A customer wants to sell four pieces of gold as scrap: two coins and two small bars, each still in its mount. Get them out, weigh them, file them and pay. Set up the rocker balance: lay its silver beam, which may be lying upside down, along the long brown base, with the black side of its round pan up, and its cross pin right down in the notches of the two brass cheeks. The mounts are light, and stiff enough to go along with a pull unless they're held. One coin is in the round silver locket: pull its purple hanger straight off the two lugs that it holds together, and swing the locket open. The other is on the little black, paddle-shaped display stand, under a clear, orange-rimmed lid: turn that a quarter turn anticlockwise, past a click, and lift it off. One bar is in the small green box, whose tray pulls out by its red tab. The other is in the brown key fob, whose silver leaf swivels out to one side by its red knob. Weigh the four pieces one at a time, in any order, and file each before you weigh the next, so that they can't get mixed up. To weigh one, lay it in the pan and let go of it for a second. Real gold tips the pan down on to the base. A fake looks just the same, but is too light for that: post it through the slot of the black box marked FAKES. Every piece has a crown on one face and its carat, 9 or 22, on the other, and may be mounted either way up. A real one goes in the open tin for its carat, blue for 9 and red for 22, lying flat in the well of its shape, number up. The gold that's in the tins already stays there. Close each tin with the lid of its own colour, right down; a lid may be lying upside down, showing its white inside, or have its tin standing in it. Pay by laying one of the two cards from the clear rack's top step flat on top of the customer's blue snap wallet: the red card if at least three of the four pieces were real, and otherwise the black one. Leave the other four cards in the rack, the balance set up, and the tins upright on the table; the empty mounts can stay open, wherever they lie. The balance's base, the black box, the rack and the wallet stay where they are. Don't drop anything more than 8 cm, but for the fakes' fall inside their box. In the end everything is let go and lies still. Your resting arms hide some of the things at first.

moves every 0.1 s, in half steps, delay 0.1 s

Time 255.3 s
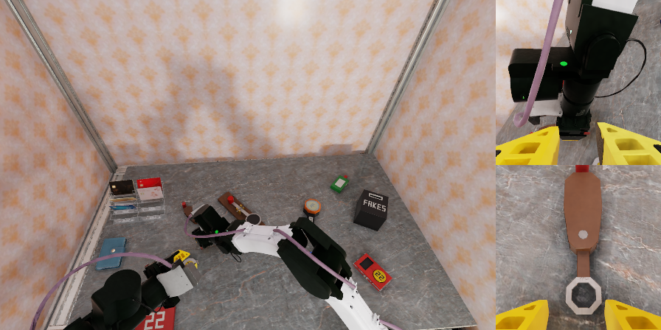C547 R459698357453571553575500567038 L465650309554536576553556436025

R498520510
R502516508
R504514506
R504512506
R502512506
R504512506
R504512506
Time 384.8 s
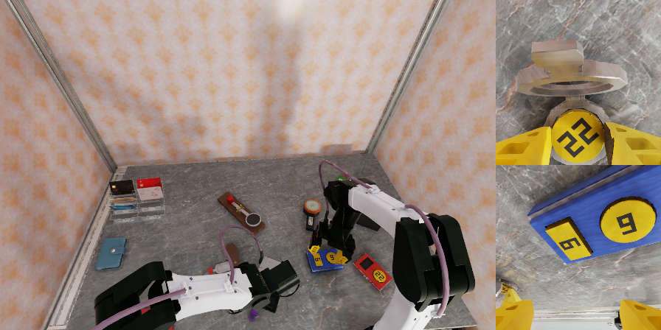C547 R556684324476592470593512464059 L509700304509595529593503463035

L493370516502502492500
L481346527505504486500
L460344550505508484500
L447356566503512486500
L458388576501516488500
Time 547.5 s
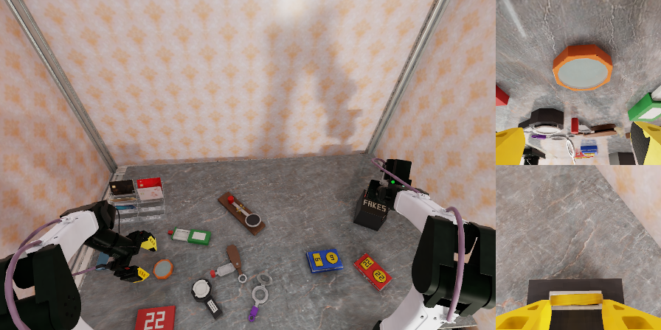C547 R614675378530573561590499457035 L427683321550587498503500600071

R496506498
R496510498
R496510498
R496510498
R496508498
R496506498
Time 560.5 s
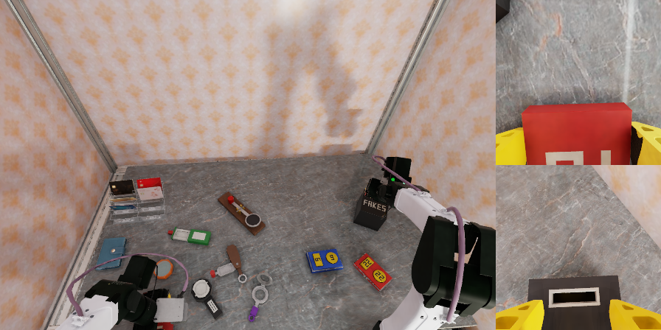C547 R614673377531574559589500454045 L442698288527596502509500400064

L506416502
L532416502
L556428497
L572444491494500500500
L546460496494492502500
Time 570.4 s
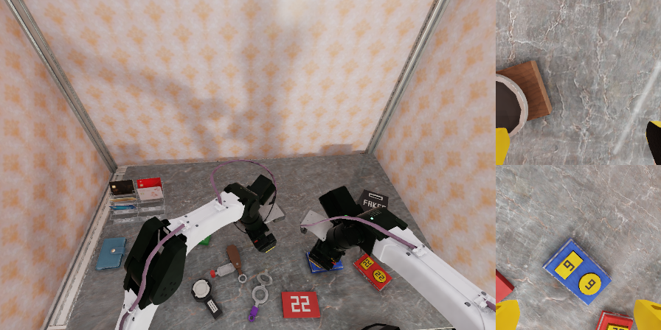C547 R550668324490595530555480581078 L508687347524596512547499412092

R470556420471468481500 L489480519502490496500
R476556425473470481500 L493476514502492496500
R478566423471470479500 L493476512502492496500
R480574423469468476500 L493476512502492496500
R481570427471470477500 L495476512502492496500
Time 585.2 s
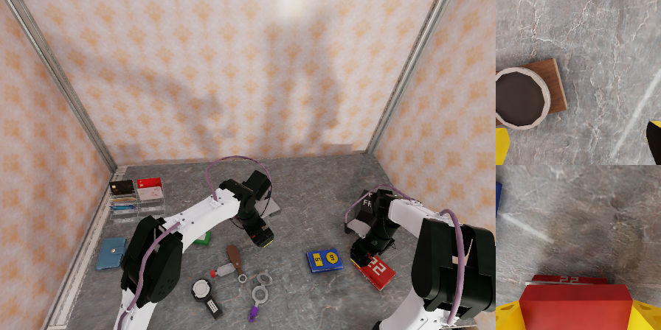C547 R593697329496599491583509555064 L507685349525596515551499414092

R498500496
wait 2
R498500492
R499500488
R497498484
R497498482
R495498478
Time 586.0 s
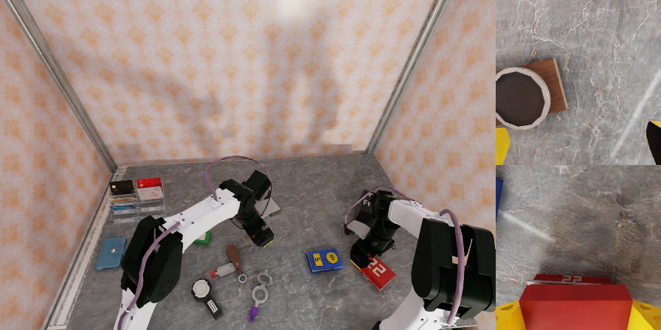C547 R592697328496599490583509555064 L507685349525596515551499414092

R495498474
R497498476
R499494482
R499494484
R499494484
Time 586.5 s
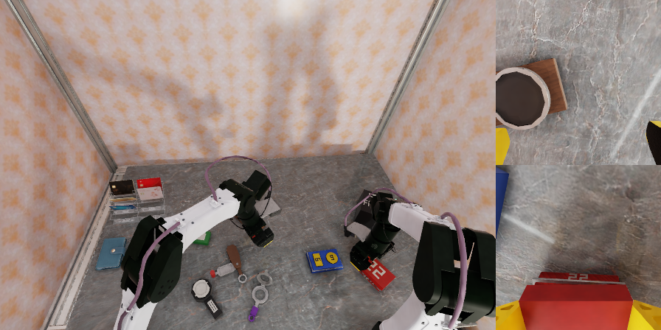C547 R592697327496599491583509555064 L507685349525596515551499414092

R499494484
R499494484
R499494484
R501494488
R500494492
R500494494
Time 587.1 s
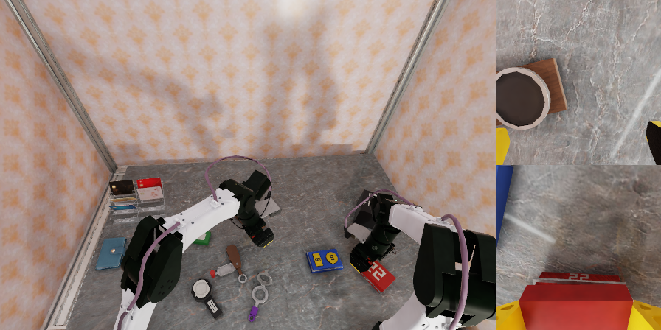C547 R592697326495599491583509555064 L507685349525596515551499414092

R502496494
R502496498
R502496502
R504498504
R504498506
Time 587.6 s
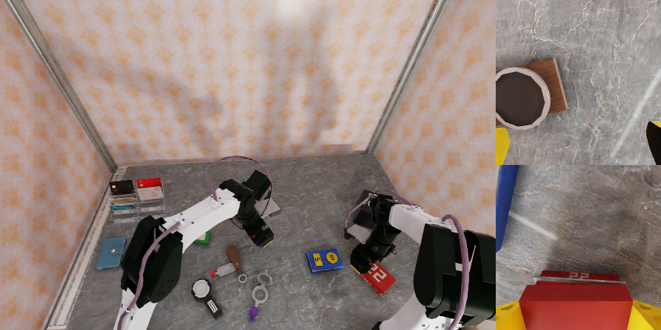C547 R591697324495599489583510555064 L507685349525596515551499414092

R504498506
R504498506
R504498506
R502498506
R502498506
R502500506
R502504504
R500506504
R500508504
R500508504
R502508504
R502508502504500498500
R502508502506500498500
R500508502508500496500
R500506502508502496500
R502506502508502496500
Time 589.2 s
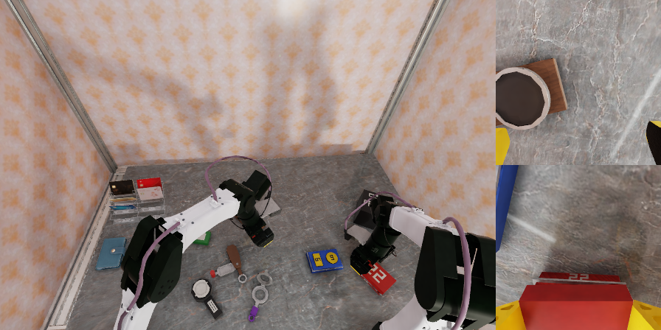C547 R591697324496600492583508555064 L507685349525596515551499414092

R502506502508502496500
R500506502508502496500
R500506502506502496500
R500506502504502496515
R502504502502502496515
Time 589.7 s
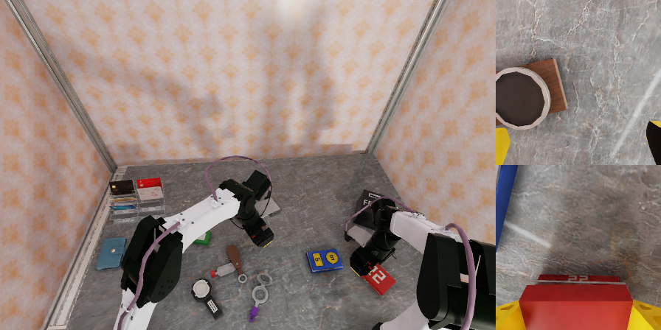C547 R591698324497600496583505556068 L507685349525596515551499414092

R502504504502502496510
R502500510
R502500510
R500500508
R502492506
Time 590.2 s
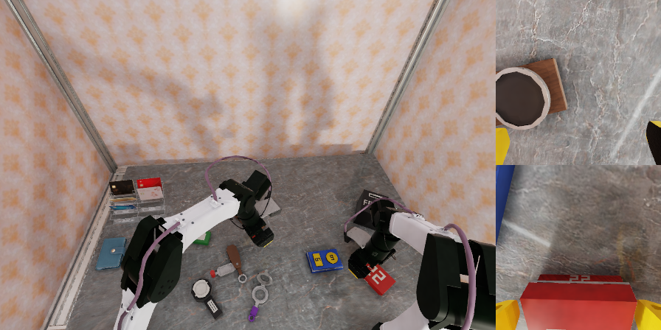C547 R591698324498600496583504555078 L507685349525596515551499414092

R500482504
R500474502
R500470502
R507464488
R515458479
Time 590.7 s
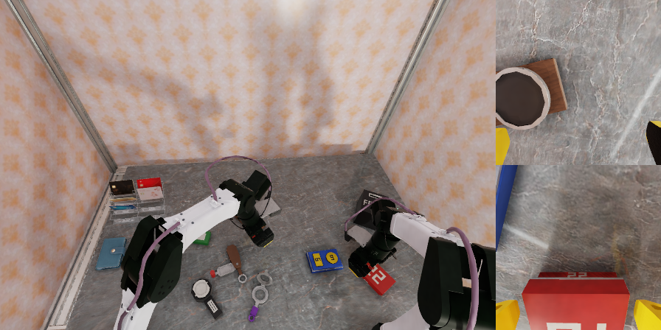C547 R591696324499600498584502555078 L507685349525596515551499414092

R523456471
R528458465
R526466467496496502500
R520472469494494502500
R511480479494494504500
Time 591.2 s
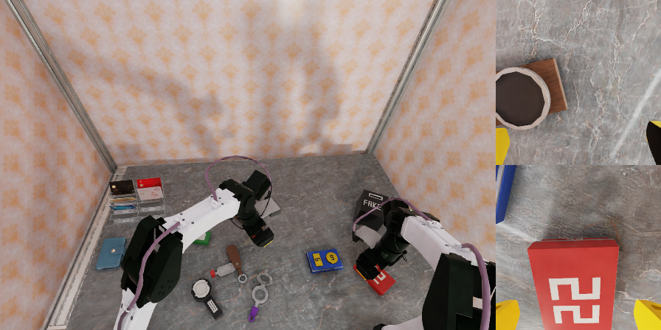C547 R595690320499600500584501554078 L507685349525596515551499414092

R507486484494496504500
R504488490496496502500
R506490494
R506490494
R506490494
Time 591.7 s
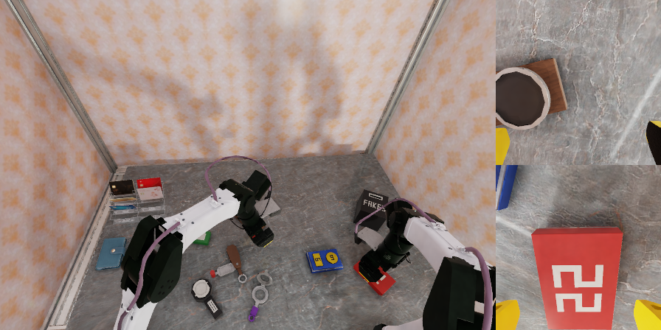C547 R595690318499600498584502555078 L507685349525596515551499414092

R504490496
R504490500
R502492504
R502496502
hold
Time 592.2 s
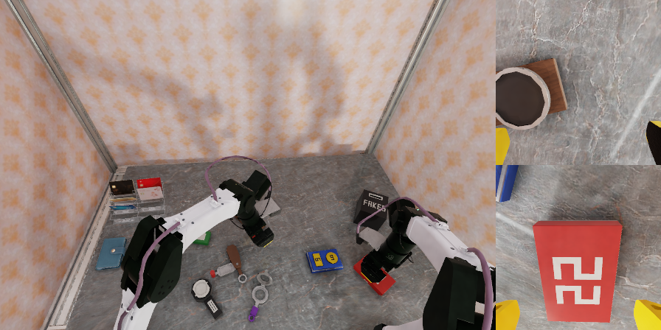C547 R596688318499600497583503556078 L507685349525596515551499414092

hold
hold
hold
R482494507500484500489
R461486514500468500489
R447482517500454500494
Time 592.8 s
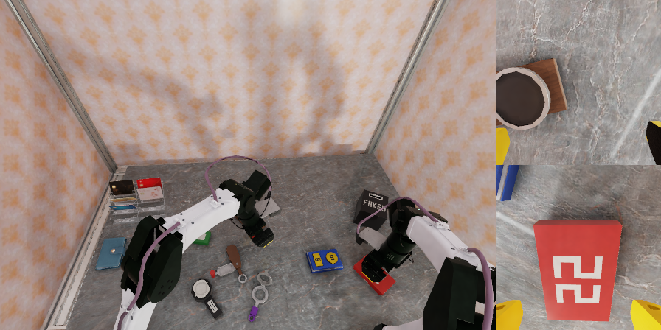C547 R595687318499600497581503559068 L507685349525596515551499414092

R437484517500446500500
R439488513500444498500
R439492513500444498500
R441496515500444498500
R443498517500444498500
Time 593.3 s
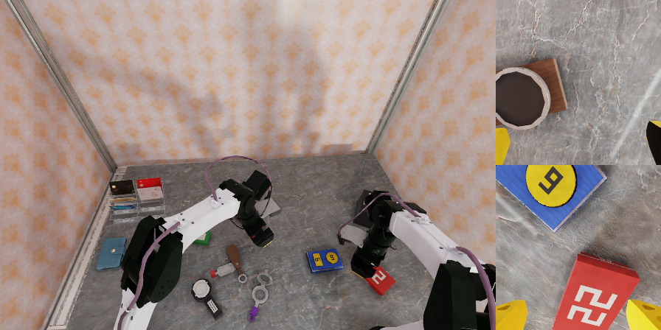C547 R582685322500600499555501583068 L507685349525596515551499414092

R443502517500444498500
R443508515498444496500
R441516515496442496500
R443522517496444496500
R459522514496460496500
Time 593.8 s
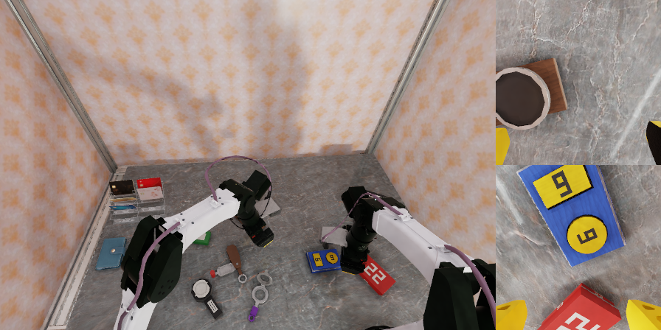C547 R571684325501600500523500597068 L507685349525596515551499414092

R465522516498464498500
R469520521500468498500
R465522522500468498500
R467522520502472498500
R475520517502480498500
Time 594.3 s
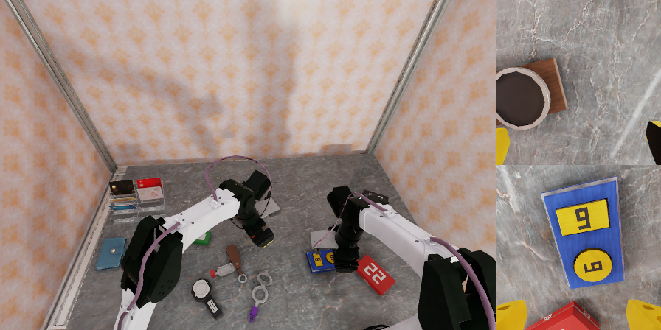C547 R566685326501600499504501600068 L507685349525596515551499414092

R479520517502482498500
R479522517500482498500
R475524517500480498500
R473524517502480498500
R475522517502482498500
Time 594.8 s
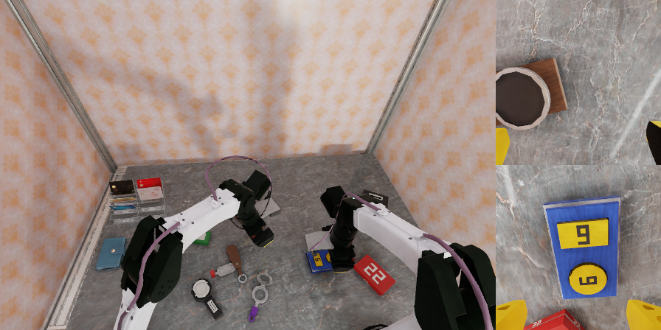C547 R563686327502600499494501600068 L507685349525596515551499414092

R481520515502488498500
R487520513500492498500
R489518512500494500500
R489518512
R490516510
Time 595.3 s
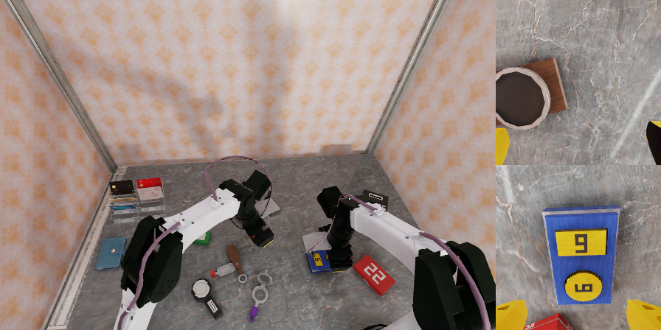C547 R562687327502600500491500600068 L507685349525596515551499414092

R490516510
R490514508
R492508506
R496504504
hold
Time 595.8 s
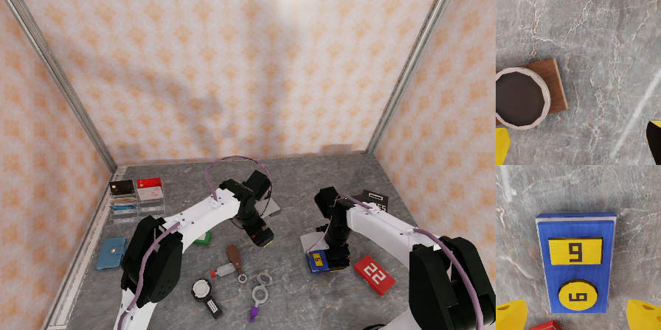C547 R561689329502600500489500599068 L507685349525596515551499414093

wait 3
R500514496
R500526496498498502500
R500526496
R502532490
R507534484
